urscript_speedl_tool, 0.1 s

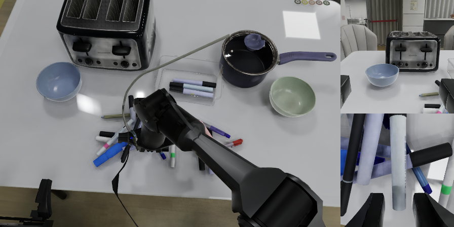R -52 630 194, -13 99 -4, 99 13 3, 26. L -296 499 79, 5 -4 100, 100 5 -5, 88. Camera 692, 0 91 42, 100 0 0

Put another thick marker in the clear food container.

speedl(in_tool([-0.002, 0.002, 0.015, 0.00, 0.00, 0.00]), a=5) # right
rq_move(177) # right
speedl(in_tool([0.000, 0.000, 0.000, 0.00, 0.00, 0.00]), a=5) # left
rq_move(0) # left
